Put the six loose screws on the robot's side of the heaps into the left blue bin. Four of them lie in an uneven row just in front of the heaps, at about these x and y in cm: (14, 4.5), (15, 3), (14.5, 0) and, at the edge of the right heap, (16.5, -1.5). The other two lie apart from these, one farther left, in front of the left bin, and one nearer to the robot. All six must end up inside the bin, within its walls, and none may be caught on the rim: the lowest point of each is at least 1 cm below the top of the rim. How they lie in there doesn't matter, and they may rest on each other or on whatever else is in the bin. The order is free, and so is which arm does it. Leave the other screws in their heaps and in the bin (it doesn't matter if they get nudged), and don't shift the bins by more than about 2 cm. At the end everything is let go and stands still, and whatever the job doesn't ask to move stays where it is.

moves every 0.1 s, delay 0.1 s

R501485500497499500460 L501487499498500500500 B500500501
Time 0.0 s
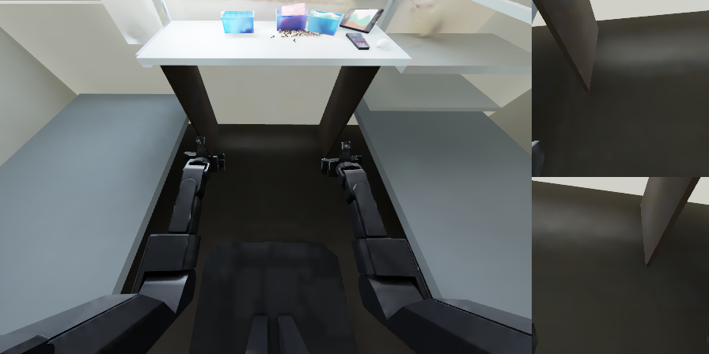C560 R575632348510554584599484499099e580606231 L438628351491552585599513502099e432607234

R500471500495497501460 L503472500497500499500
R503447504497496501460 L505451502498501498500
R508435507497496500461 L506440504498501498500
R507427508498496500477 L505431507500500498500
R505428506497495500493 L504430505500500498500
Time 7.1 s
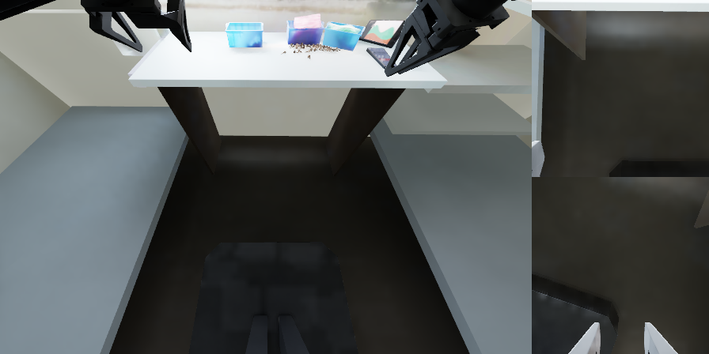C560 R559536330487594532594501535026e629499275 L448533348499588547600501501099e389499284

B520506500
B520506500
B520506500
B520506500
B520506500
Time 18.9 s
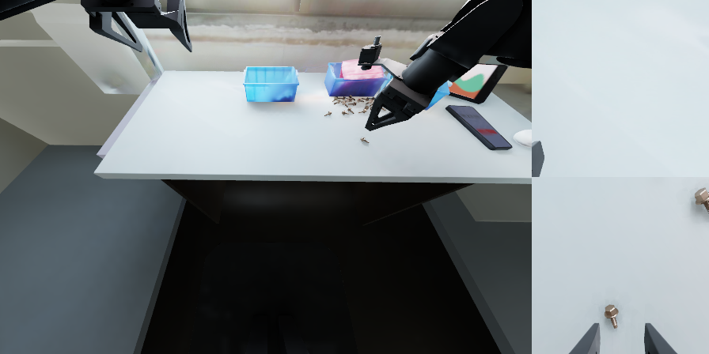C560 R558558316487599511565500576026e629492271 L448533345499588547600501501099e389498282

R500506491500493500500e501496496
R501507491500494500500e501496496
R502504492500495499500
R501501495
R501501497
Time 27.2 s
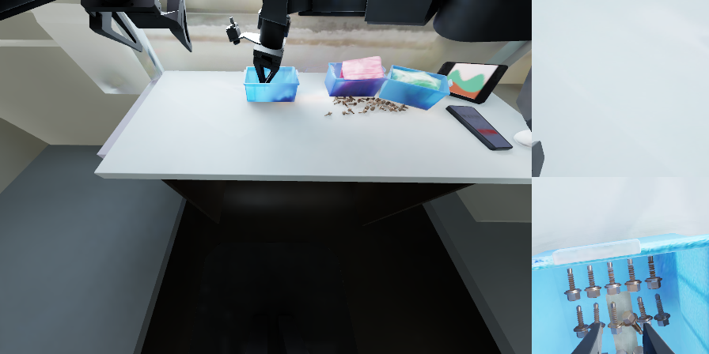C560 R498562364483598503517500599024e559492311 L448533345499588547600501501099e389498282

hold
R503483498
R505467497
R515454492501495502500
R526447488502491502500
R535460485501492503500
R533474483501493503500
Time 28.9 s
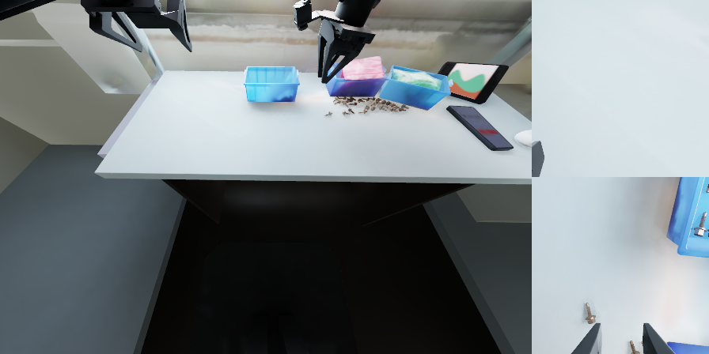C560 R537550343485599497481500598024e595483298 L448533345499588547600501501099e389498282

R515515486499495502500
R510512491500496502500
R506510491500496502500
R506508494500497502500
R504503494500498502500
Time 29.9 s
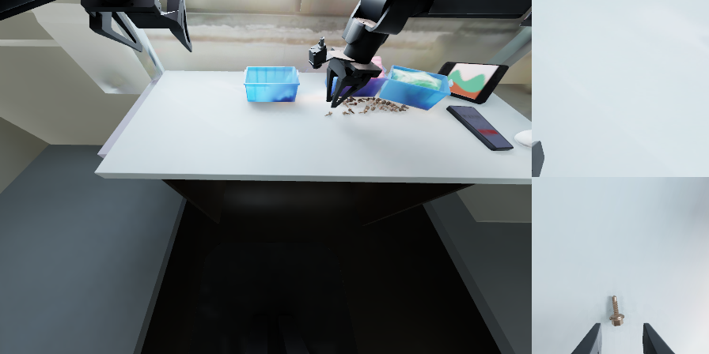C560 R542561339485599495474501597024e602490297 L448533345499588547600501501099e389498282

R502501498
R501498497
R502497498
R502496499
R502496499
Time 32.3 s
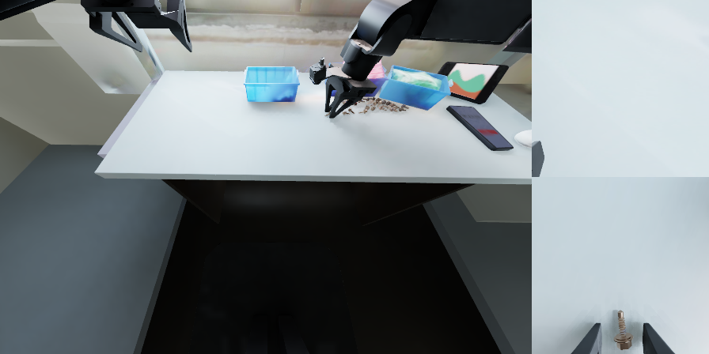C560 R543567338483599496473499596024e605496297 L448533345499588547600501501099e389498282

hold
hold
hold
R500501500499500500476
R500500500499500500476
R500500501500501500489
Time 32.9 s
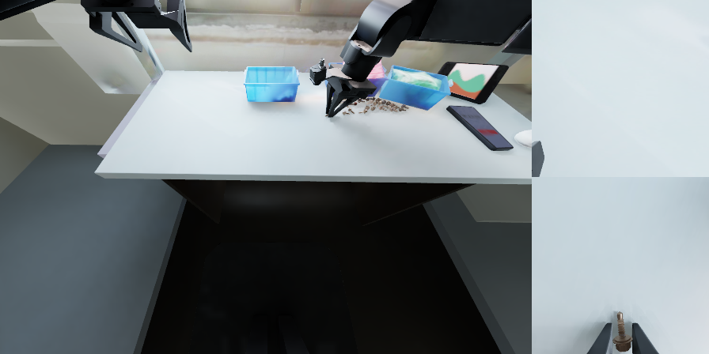C560 R543567338483598496472500596009e605497297 L448533345499588547600501501099e389498282

R500501501500501499492
R500500500499501500492
R500500500499500500492
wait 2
R498486502
R497472503
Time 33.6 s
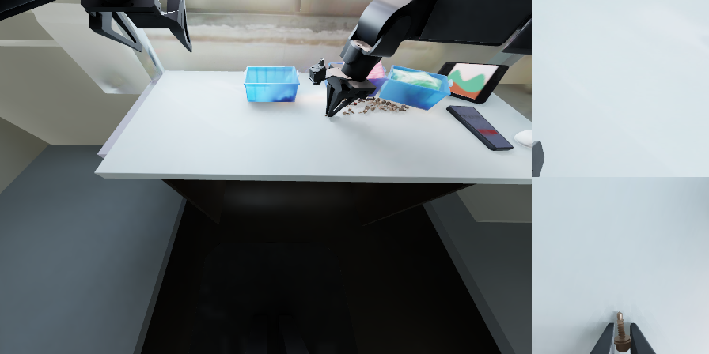C560 R543567337482598494473501596009e604494297 L448533345499588547600501501099e389498282

R492458509502502499492
R484450514503504499492
R475456517503505499492
R472463521502507498492
R470472521501507498492
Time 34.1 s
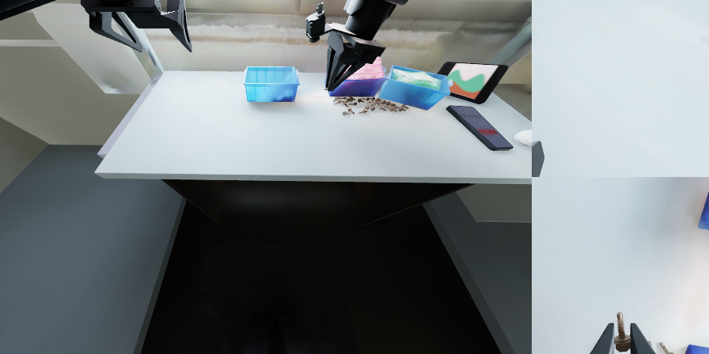C560 R535548342482598495482502598009e596484298 L448533345499588547600501501099e389498282

R470478523502506498492
R476484518502505499492
R476489519502505499492
R472491520502505500492
R472493519502505499492
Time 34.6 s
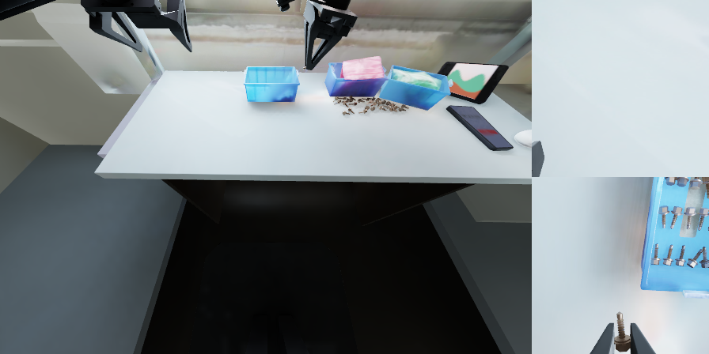C560 R520542352482598499492500600009e580480303 L448533345499588547600501501099e389498282

R471500516501505500492
R472508519500506500492
R475511516499504499492
R476518514500504499492
R478520514501506500492
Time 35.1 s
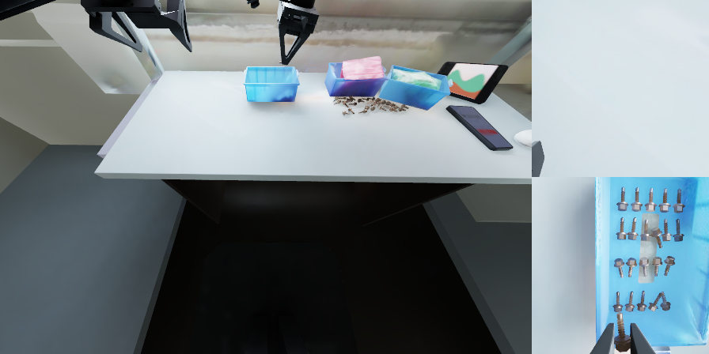C560 R508546359482598500500500600009e569483307 L448533345499588547600501501099e389498282

R483521511500505499492
R487521507500503499492
R491519505
R495517503500502498492
R495514503
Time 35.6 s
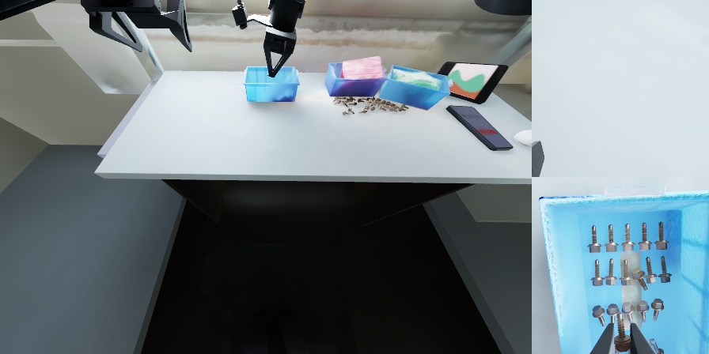C560 R503555362482598501508500600009e563489310 L448533345499588547600501501099e389498282

R495508501
R496507501e499507503
R498507501e501508503
R494507499
R497505501
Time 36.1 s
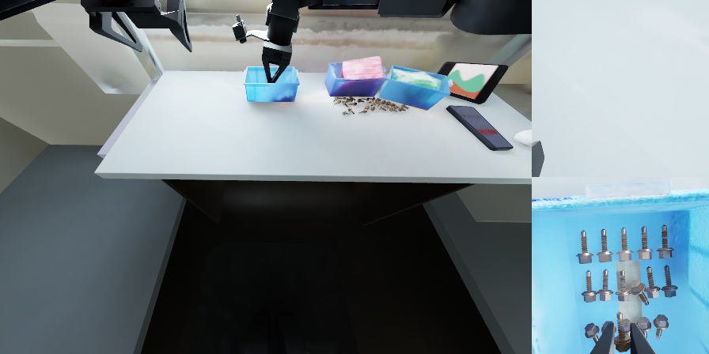C560 R503561362484599500508501600009e561492311 L448533345499588547600501501099e389498282

R497503502
R497503501
R497500501501500501516
R497497501501500501516
R497496500500499500514
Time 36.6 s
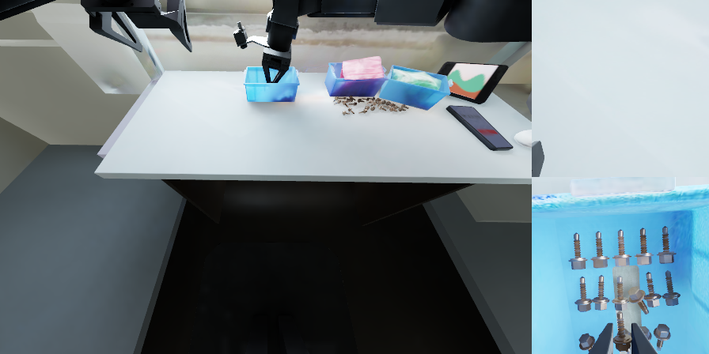C560 R503563363483599501509500600021e561494311 L448533345499588547600501501099e389498282

R497496499
R497496500
R496496500
R496496500
R496497500
R497497500
R497498500
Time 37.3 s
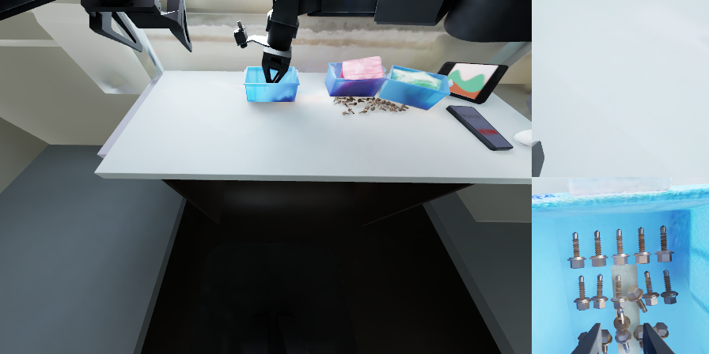C560 R503562363483599501508500600024e561493311 L448533345499588547600501501099e389498282

R498498500
hold
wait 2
R503482498
R507465497
R520453493502497501500
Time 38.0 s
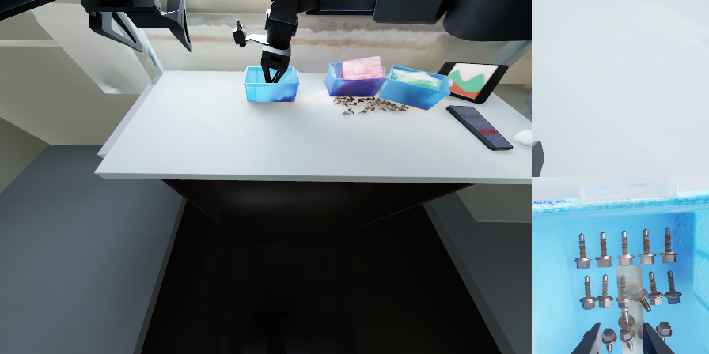C560 R502558362484599500508502600024e564491310 L448533345499588547600501501099e389498282

R534453488502494501500
R544470485500494501500
R541484485500495501500
R536491482499495500500
R536493481500494500500e532487485
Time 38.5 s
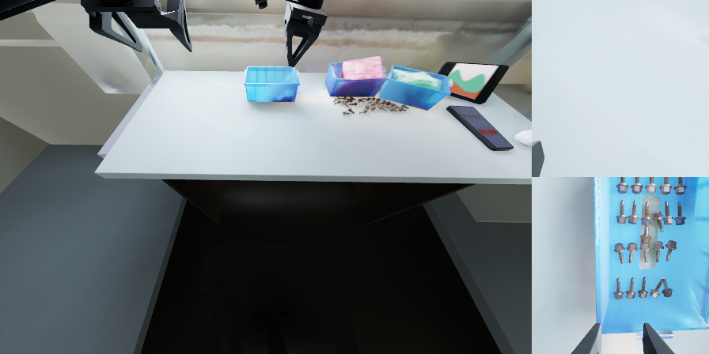C560 R518544356483598499497501600024e577482304 L448533345499588547600501501099e389498282

R538496482501494500500e533489484
R543501483500495498500
R529504488
R528508489499498498500
R532510485500496498500
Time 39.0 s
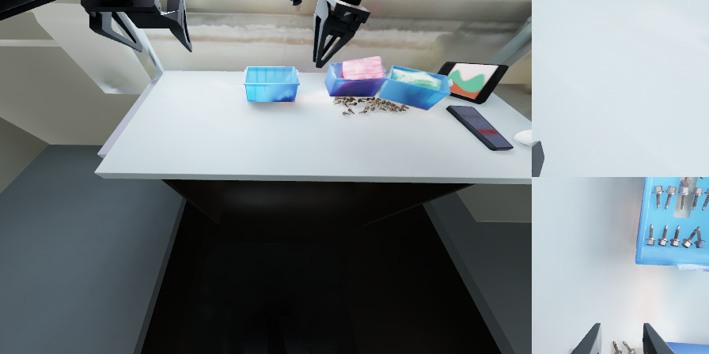C560 R530543349482598498488500599024e590480299 L448533346499588547600501501099e389498282

R540511482500496499500
R529507488
R523512487499497500500
R525517485499495500500
R530520483498496501500
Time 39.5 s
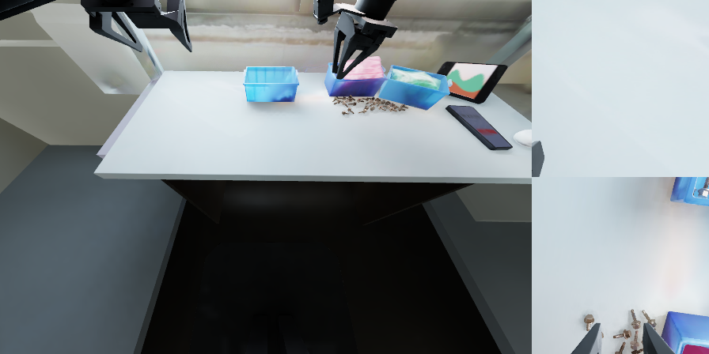C560 R543547344484599499480498598024e600483295 L448533345499588547600501501099e389498282

R522516489
R512515491498498501500
R510515492499496501500
R512518491
R514517492499499500500
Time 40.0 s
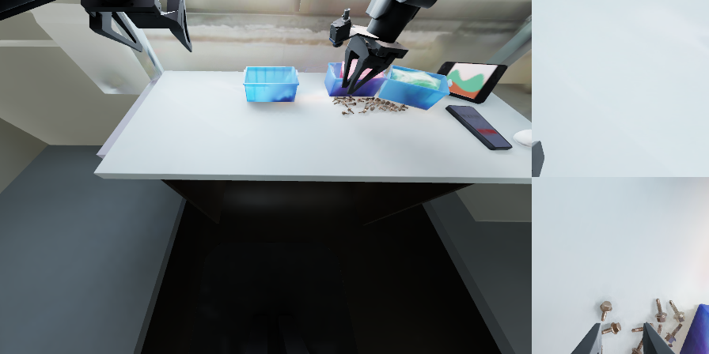C560 R550554341484599496475499597024e606488293 L448533345499588547600501501099e389498282

R510510494
R505509494
R505510495
R506512495
R507511495
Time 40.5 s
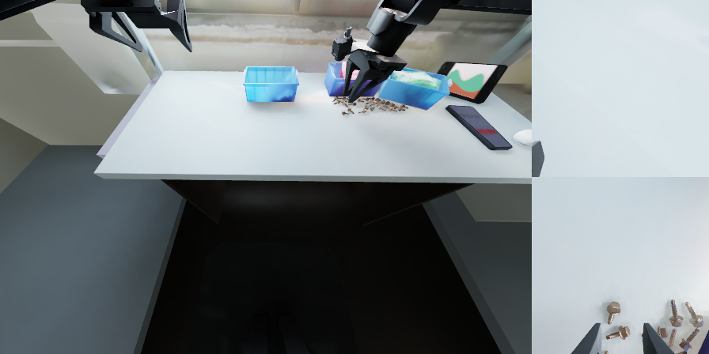C560 R552558340484599497474499596024e608491293 L448533345499588547600501501099e389498282

R506510496
R505509496
R505507496
R505505496
R505503497
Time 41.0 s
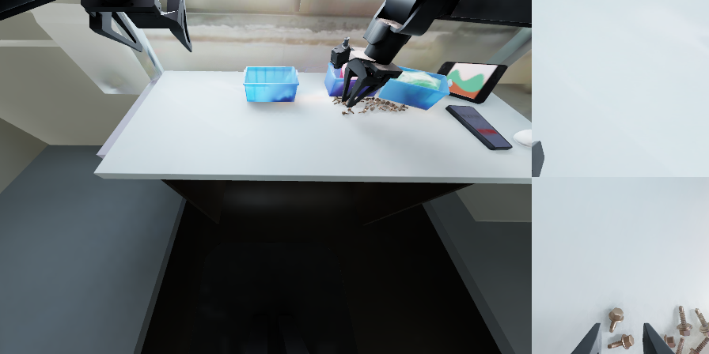C560 R552560340484599496473499596024e609493293 L448533345499588547600501501099e389498282

R505503496
R504503497
R502502498
hold
hold
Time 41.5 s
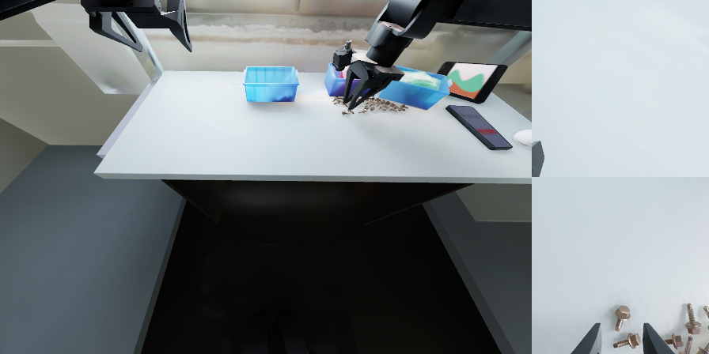C560 R553561339484599496474500597024e610494293 L448533345499588547600501501099e389498282

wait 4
R499505500
R498509501
R498508499
R498505500
R498504501
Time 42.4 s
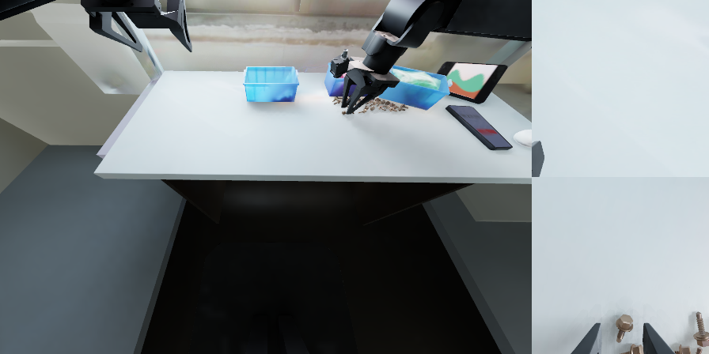C560 R553564339484599496474500597024e610496293 L448533345499588547600501501099e389498282

R498506500
R499504500
R499503500
R499504501
R499504500
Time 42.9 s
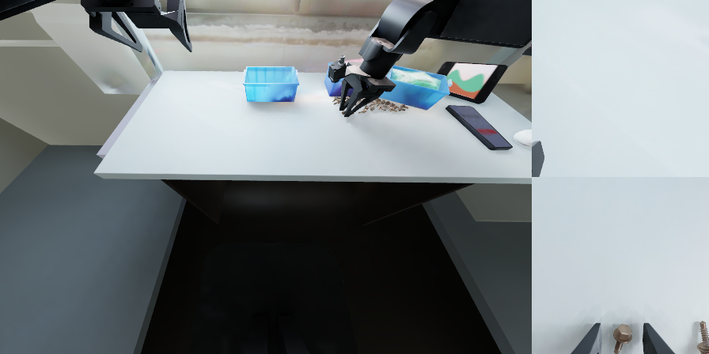C560 R553567339484599496474500597024e611498294 L448533345499588547600501501099e389498282

R499502500
R499502500
R499502499
R499501499499499500476
R499500499499499500476
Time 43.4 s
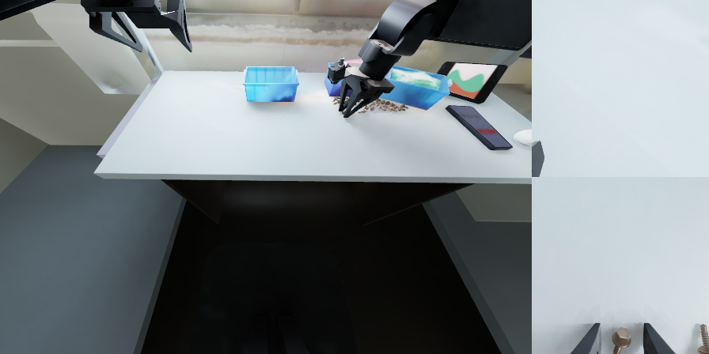C560 R553567339484599496473500596011e611498294 L448533345499588547600501501099e389498282

R499500501500500500489
R499500501500500500492
R499500501500500500492
R499500501500500500492
R497485502
R496470502
R489455509501502500492
